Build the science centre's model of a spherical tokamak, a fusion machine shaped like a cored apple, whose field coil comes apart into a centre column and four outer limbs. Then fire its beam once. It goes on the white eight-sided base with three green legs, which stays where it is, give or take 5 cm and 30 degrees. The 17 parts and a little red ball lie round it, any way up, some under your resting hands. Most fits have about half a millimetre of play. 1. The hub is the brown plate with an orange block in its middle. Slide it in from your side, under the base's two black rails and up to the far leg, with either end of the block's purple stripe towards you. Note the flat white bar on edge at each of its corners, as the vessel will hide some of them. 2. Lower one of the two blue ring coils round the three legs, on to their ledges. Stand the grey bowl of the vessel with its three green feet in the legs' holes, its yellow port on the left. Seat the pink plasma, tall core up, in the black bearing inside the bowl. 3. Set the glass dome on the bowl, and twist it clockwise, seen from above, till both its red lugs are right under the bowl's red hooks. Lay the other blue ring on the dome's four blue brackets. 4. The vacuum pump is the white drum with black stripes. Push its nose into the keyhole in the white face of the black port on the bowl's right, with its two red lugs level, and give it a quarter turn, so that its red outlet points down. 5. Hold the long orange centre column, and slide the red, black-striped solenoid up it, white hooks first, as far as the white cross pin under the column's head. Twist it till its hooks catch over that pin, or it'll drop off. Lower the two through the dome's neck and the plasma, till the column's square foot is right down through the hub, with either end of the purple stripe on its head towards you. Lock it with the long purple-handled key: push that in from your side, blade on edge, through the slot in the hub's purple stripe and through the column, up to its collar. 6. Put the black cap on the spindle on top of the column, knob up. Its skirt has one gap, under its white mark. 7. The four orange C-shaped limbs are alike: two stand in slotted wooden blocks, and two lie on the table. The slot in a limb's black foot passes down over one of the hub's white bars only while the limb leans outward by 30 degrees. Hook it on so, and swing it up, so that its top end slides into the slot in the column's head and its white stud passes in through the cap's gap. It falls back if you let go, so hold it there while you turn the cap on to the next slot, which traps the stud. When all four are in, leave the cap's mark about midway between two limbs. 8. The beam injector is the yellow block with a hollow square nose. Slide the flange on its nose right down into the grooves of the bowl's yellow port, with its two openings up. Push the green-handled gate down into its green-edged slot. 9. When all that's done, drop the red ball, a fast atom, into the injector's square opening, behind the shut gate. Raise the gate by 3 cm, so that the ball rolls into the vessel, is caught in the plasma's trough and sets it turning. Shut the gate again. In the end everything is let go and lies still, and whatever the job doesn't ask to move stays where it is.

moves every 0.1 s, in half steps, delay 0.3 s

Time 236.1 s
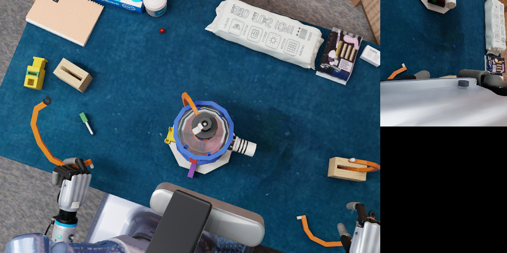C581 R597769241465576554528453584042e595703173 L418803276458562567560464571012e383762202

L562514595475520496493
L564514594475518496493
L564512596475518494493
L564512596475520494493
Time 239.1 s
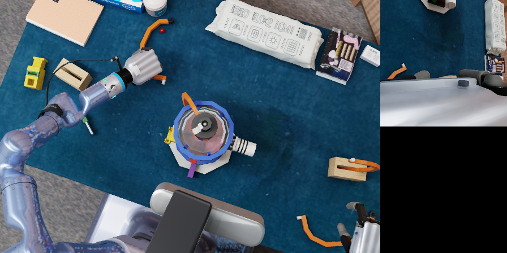C581 R597769241465576554528453584042e595703173 L468828351494599512591500542012e406744277

L497506478
L495504479501506502493
L496502476
L498500475500506500493
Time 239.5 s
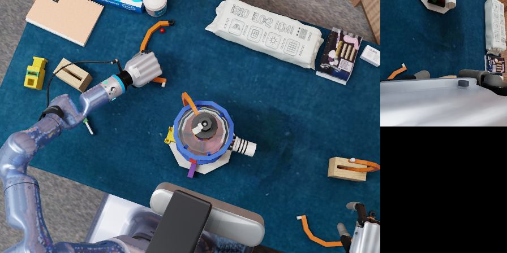C581 R597769241465576554528453584042e595703173 L468830349494599512591500541012e406745277

L497500473
L497500473500506500493
L497502472497506499493
L497500472500508500493
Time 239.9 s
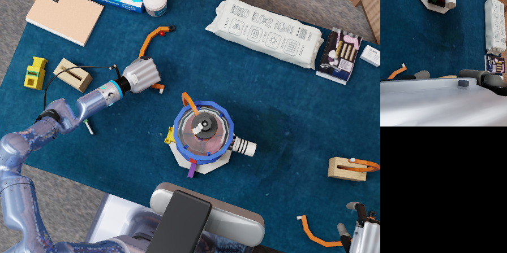C581 R597769241465576554528453584042e595703173 L466831345494599513593501538012e403745276

L493502468500508500493
L495502466498508501493
L493502467498508501493
L493502467500506500493
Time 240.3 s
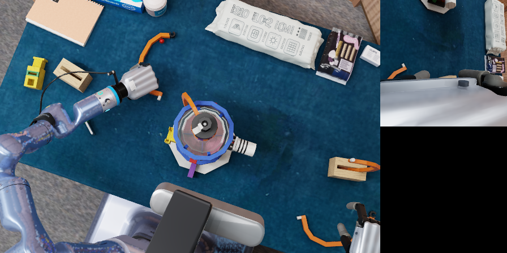C581 R597769241465576554528453584042e595703173 L465830339495599513594500533012e399743275

L492504469500506500493
L493502468497506499493
L492502471500508500493
L492504469500508500493
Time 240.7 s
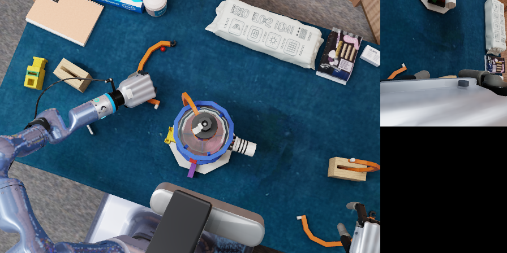C581 R597769241465576554528453584042e595703173 L464831334495599513596501529012e396742274

L490502472500506500493
L491502473500506500493
L496502482
L497502484
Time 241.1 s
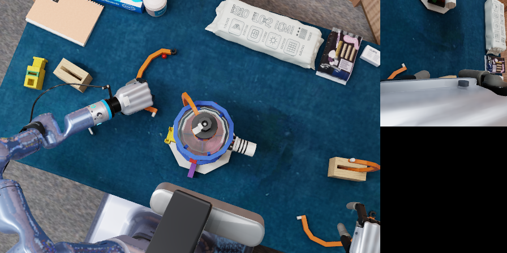C581 R597769241465576554528453584042e595703173 L463831328496599513597500525012e394741273

L495500485498504501493
L494502483
L495502485501504502493
L496502482
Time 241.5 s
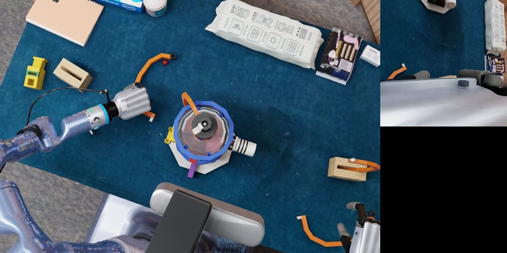C581 R597769241465576554528453584042e595703173 L461831325496599513597500523012e392741272

L495502487500504500493
L497502491
L496502493
L496502495
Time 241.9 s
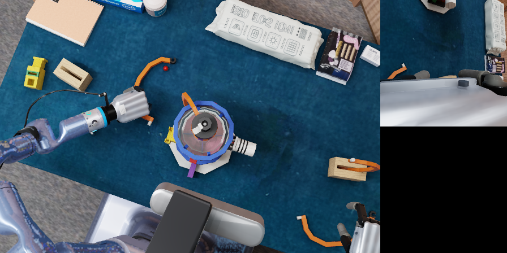C581 R597769241465576554528453584042e595703173 L461830322496599513598501520012e391740271

L499502496
hold
hold
hold
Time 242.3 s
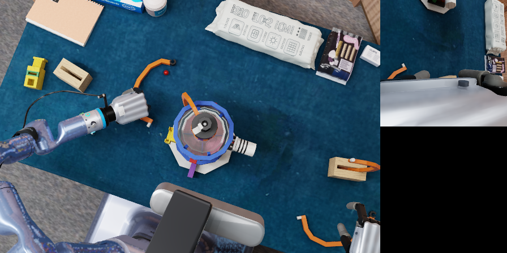C581 R597769241465576554528453584042e595703173 L460831322497599513598501520012e390740271

hold
hold
hold
hold
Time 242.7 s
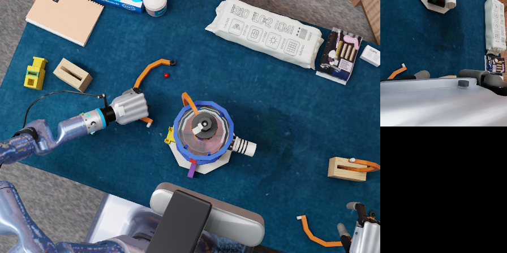C581 R597769241465576554528453584042e595703173 L460831322496599513598501520012e390740271

hold
hold
hold
hold
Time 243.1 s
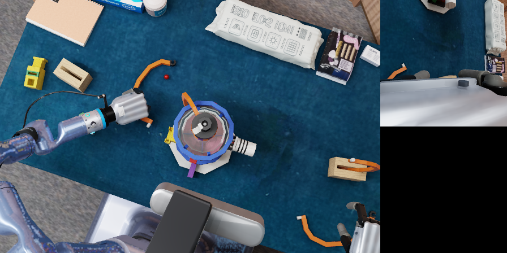C581 R597769241465576554528453584042e595703173 L460831321496599513598501520012e390739271

hold
R492498507497496503500 L500494500
R486494513495492504500 L500486500
R466486531489482506500 L499466492495500498493
R450482545484474510500 L501448483490498497493
R431488551479470513500 L502440455474494492493
R421498548476468517500 L502438425458490487493
R416506544472468516500 L499440416454490488493
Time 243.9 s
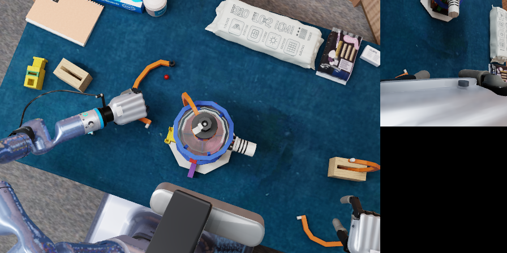C581 R592767245457577547523459588042e593696176 L459826320497599511598501520012e388734271

R418512538468470513500 L497446410454492490493
R418516532463472510500 L496446413456492490493
R423520528460476507500 L494444413454490488493
R435520526458482500500 L494444415454490488493
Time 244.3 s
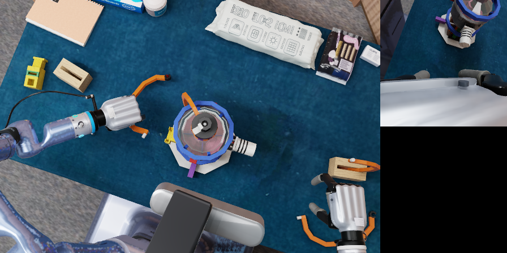C581 R576766255439576521506479597042e586684183 L458814306505598481596500527012e384719270

R445520525458488493500 L494444415456492490493
R465510533460498482500 L496448419456492490493
R479502539462506475500 L498452425456490488493
R501478546475516469500 L500462439456490488493
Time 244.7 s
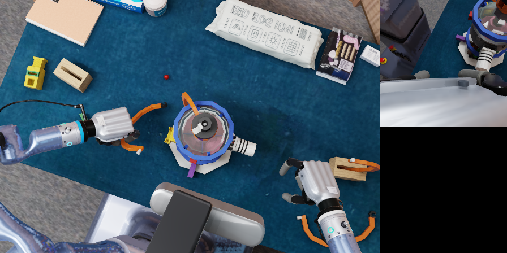C581 R560770261433573489493508599042e578675188 L457802288516585450594502535012e384705267

R520464546486518460500 L501470447456490488493
R529446560505524466500 L506486473458490489493
R537438572521526468500 L512500492459490491493
R547458558520514459500 L518510504465492491493
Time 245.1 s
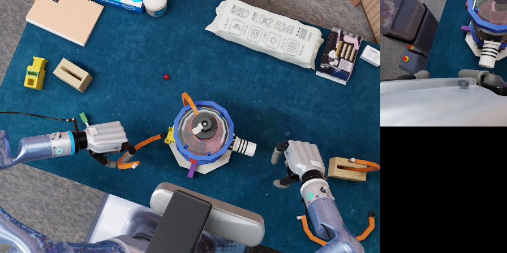C581 R557769269445580475503532595042e570670191 L457792273528561426591507540012e385699266

R536486532509504463500 L521512512470494493493
R515514501497500478500 L517506513484498497493
R504518492495498487500 L515500512
R499514492496500495500 L508498506
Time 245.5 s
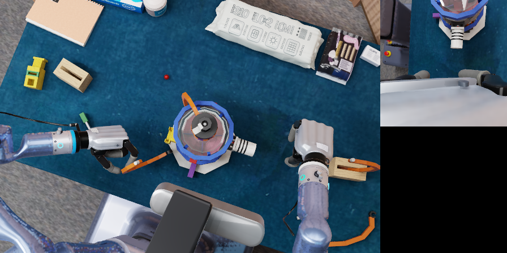C581 R564760281462592491524520595042e569669193 L460791271538533414589513544012e387703270

R499504498 L503500503
hold
hold
hold
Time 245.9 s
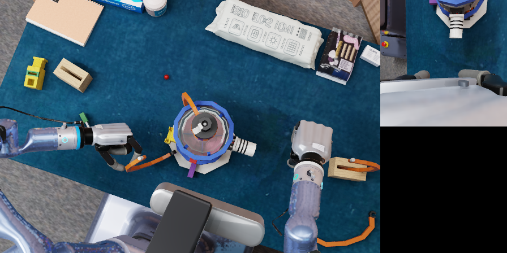C581 R565762280469594488526520595042e569670196 L462792273539530413589514544012e390705272

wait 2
L518496509
L530492515
L527492512
L522494507501500497493
L522494507
L522494507
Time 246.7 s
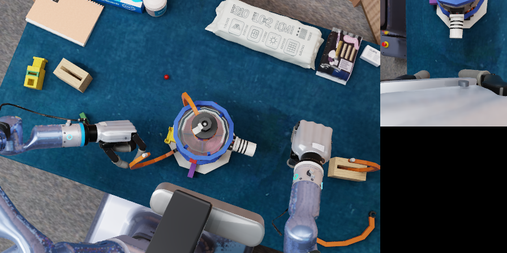C581 R565762280469594488526520595042e569670196 L465791275539530413589514544012e391705273

L519494506
L512496504
L510498505
L512498504
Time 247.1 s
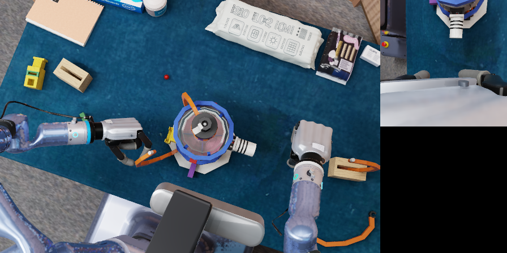C581 R565762280469594488526520595042e569670196 L469791276539530413589514544012e393705274

L515498507
L515498506
L508498504
L503498503
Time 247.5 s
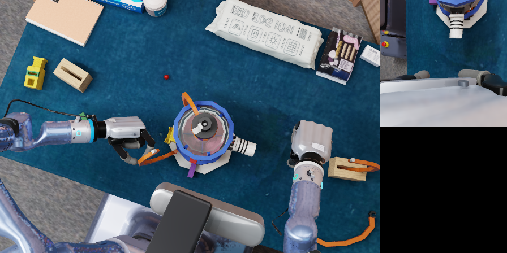C581 R565762280469594488526520595042e569670196 L471790277539530413589514544012e393705275

hold
hold
hold
hold
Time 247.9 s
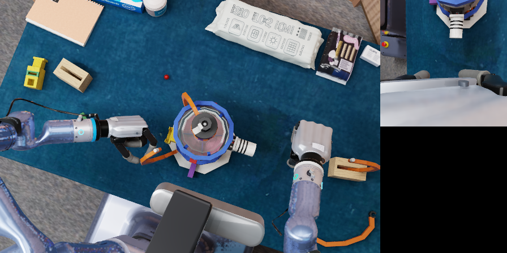C581 R565762280469594488526520595043e569670196 L472790278539530413589513544012e394705275

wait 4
L501502502
L501504502
hold
L501502497
L501502496
L499502496
L498502501
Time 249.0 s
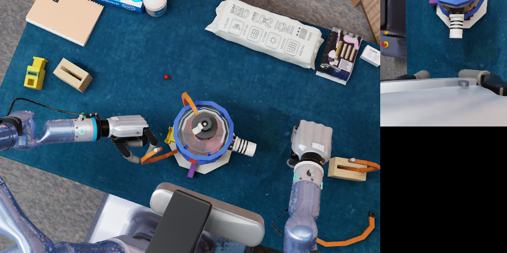C581 R565762280469594488526520595043e569670196 L472791278539530413589513544012e394706275

L497502503
L496502506
L498504501
L499504496
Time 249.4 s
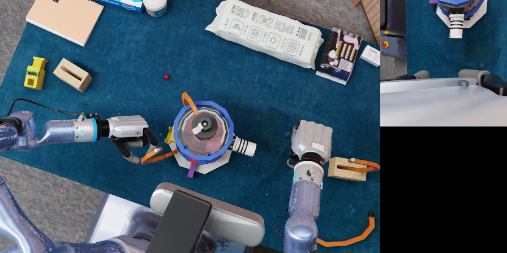C581 R565762280469594488526520595043e569670196 L472791278539530413589513544012e394706275

L499504492
L499504492
L499504496
L499504503
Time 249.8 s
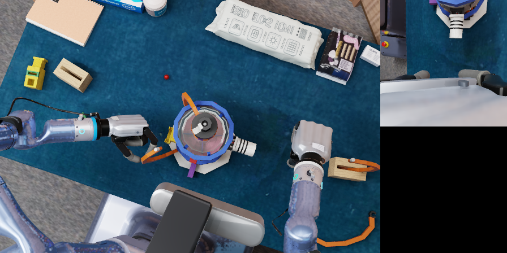C581 R565762280469594488526520595043e569670196 L472791278539530413589513544012e394706276

L499506503
L501506502
L500504500
hold
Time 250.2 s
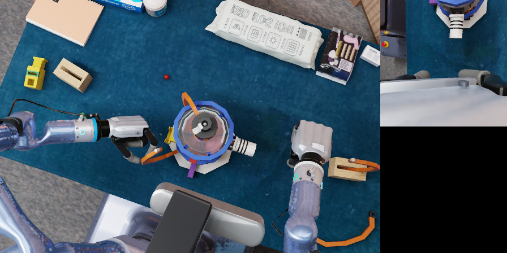C581 R565762280469594488526520595043e569670196 L473792278539530413589513544012e394707276

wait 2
L500504500
L500506500
L500510500
L498516501
L499522503
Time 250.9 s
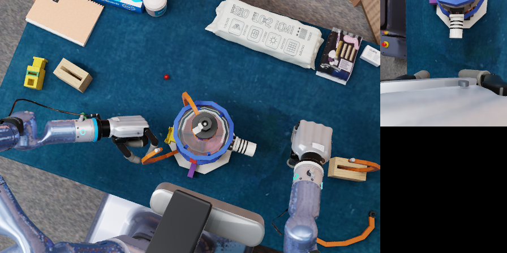C581 R565762280469594488526520595043e569670196 L473792278539530413589513544012e394708276

L499520503
L506504506496500508493
L514492510494500515493
L520488514494500519493
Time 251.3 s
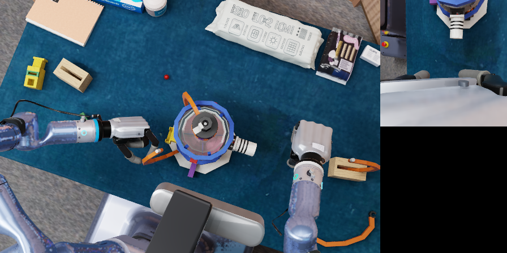C581 R565762280469594488526520595043e569670196 L473795278539530413589513544012e395709277

L522486516491500522493
L530482519490500527493
L535480522489502529493
L530486519492502526493
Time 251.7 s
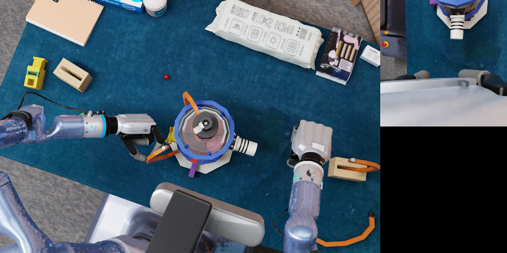C581 R565762280469594488526520595043e569670196 L477792280536528411587523543012e401703278

L523490518495502523493
L511496515497500516493
L504500511499502511493
L499504509500500506493
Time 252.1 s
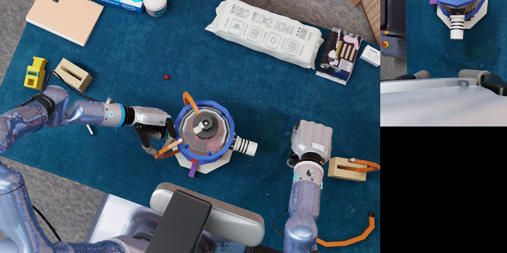C581 R565762280469594488526520595043e569670196 L485787283532525408582541540012e414693278

L494506506
L493506504
L494506506
L494506506
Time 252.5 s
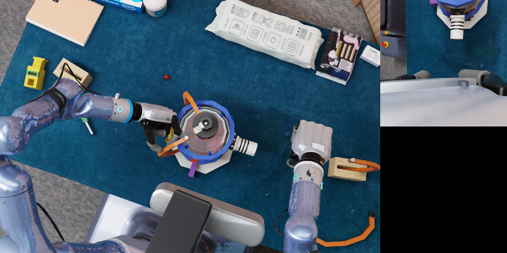C581 R565762280469594488526520595043e569670196 L487786284529526408580546538012e420690278

L493506504
L493506504
L493506504
L494506506
L493506504
L493506504
L493506504
L493506504
L501502510496498506493
L511498515491498510493
L513498514492502509493
L513500513494502508493
L505502509498500507493
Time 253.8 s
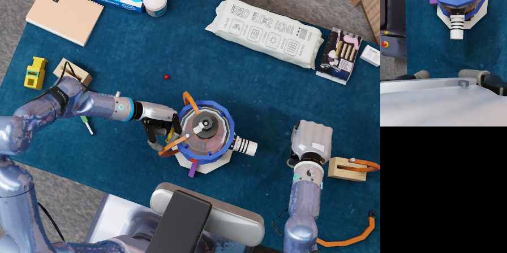C581 R565762280469594488526520595043e569670196 L488785286530522407578550537012e423690278

L504502507500500506493
L505502509497500510493
L505502509499502509493
L505502509499502509493
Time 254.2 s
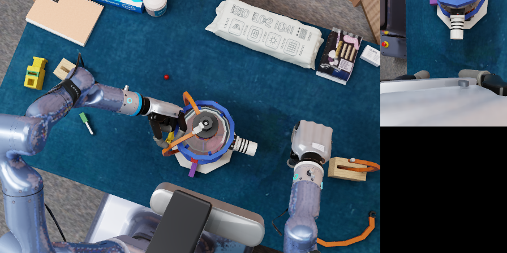C581 R565762280469594488526520595043e569670196 L491785287529520406577554535012e429691278

L505502509497500510493
L505502509499500509493
L500504506
L495504504
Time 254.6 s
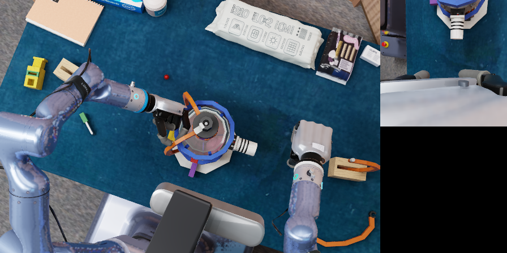C581 R565762280469594488526520595043e569670196 L493784288528519406574559534012e433691278

L494504502
L494504502
L495504504
L495506504
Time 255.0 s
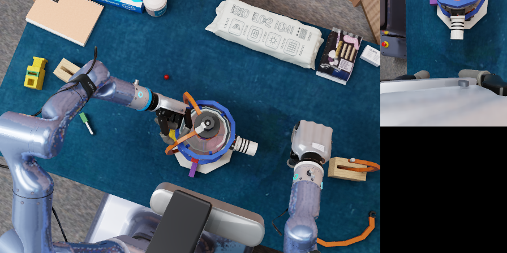C581 R565762280469594488526520595043e568670197 L494784289527519406572561533012e436691278

L494504502
L494504502
L494504502
L494504502
L496504501
L496504501
L496504501
L496504501
L496504501
L496504501
L496504501
R489498504 L496504501
R479498507 L496504501
R451496517 L496504501
R432494525500504500500 L496504501
R409492531500504500500 L496504501
R402492533500506500500 L496504501
R396492535500506500500 L496504501
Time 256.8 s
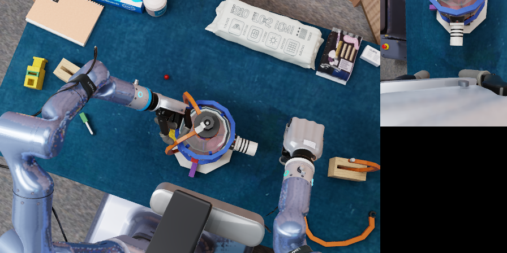C581 R556762283469594488527520594043e564670203 L494784289527519406572561533012e436691278

R400492534 L496504501
R399492532500504500500 L496504501
R400492534500506500500 L496504501
R407502530 L496504501
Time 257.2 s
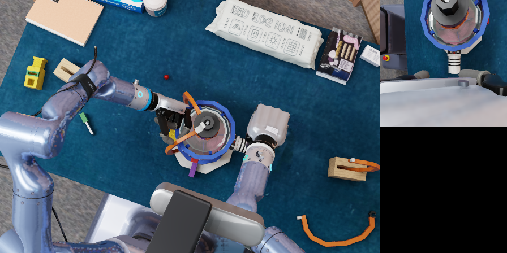C581 R538760290469594490530520593043e555671214 L494784289527519406572561533012e436691278

R418510526500498500500 L496504501
R456522513500492500500 L496504501
R484528503500486500500 L496504501
R502530499499488498500 L496504501
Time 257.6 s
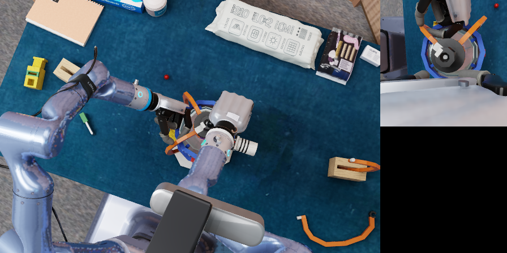C581 R518760297468594491532520592043e541674224 L494784289527519406572561533012e436691278

R500528500500490500500 L496504501
R500520500500492500500 L496504501
R501514497 L496504501
R499506498 L496504501
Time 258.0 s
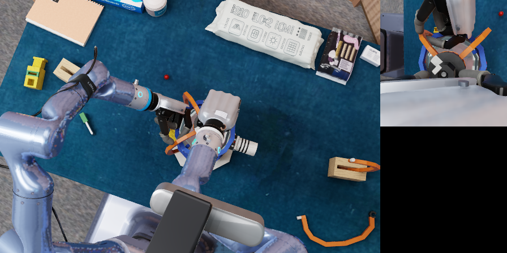C581 R514765298469594489525520595043e538676227 L494784289527519406572561533012e436691278

R501504497 L496504501
L496504501
L496504501
L496504501
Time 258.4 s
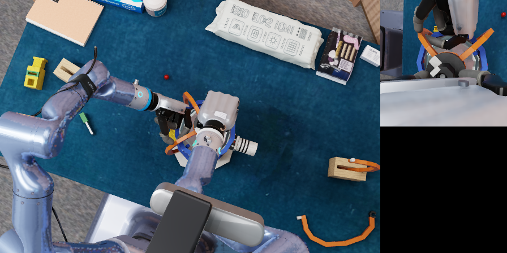C581 R514767298470594488523520595043e539677227 L494784289527519406572561533012e436691278

L496504501
L496504501
L496504501
L496504501
L496504501
L496504501
L496504501
L496504501
R500500500500498500460 L496504501
R500500500500498500460 L496504501
R501498502500500500472 L496504501
R501498502500500500472 L496504501
R499500503500500500472 L496504501
R501500502500498500490 L496504501
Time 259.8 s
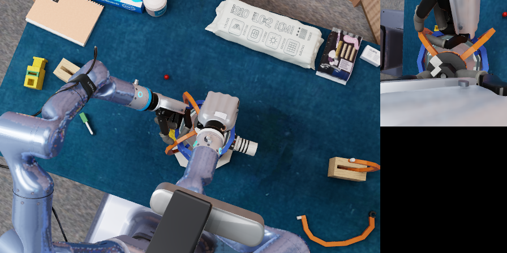C581 R514767298470594487522520595033e539677227 L494784289527519406572561533012e436691278

R501498502500496500490 L496504501
R500500500500490500490 L496504501
R500500500500486500490 L496504501
R500500500500470500490 L496504501
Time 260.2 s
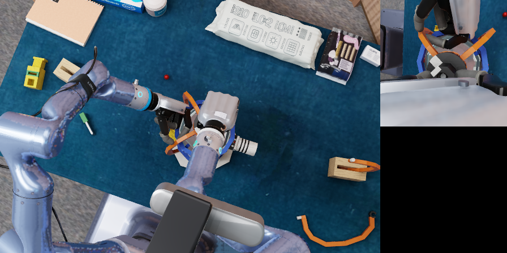C581 R514767298470594487521520596033e540677227 L494784289527519406572561533012e436691278

R500500500500456500490 L496504501
R500500500500450500490 L496504501
R500500500500450500490 L496504501
R500500500501450502490 L496504501
